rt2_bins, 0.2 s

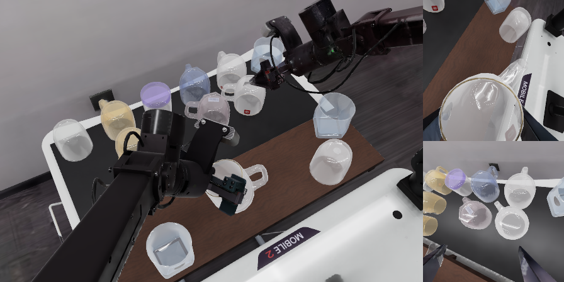R 362 -161 175, 55 40 -74, 26 -92 -31, 87. L 172 62 189, -1 -67 -74, -87 -35 33, 77. Camera -78 235 785, 48 -28 -83, -50 -87 0

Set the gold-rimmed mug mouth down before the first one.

0 115 133 142 157 129 135 0 136 125 138 108 146 140 150
